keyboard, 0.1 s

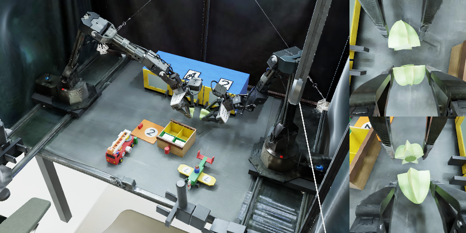R 132 1016 1111, -80 54 24, 29 0 96, 45. L 73 1013 1123, 53 83 -17, -30 -1 -95, 47. Camera 1076, 0 68 73, 100 0 0

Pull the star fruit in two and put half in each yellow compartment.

R> a8 r11 s10 i3 e1 x45 L> a7 r18 s8 i1 e1 l1 x44
